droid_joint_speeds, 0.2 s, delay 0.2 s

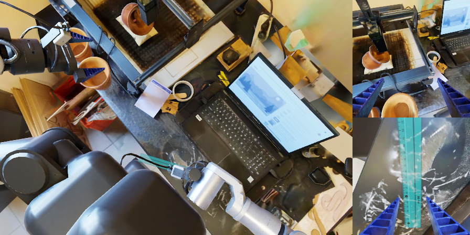R joints -59 -46 81 -129 -53 82 -107, 193 -92 17, -4 10 -99, 90 43 0, 52. L joints 65 50 69 -130 125 52 135, 246 412 302, 75 -31 -58, -38 -93 1, 103. Camera 185 14 981, 12 12 -99, 68 -73 0

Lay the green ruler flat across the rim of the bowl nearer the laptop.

[0.00, 0.00, -0.01, 0.00, 0.00, 0.00, 0.00, 0.50, 0.00, 0.00, 0.00, 0.00, 0.00, 0.00, 0.00, 0.00]
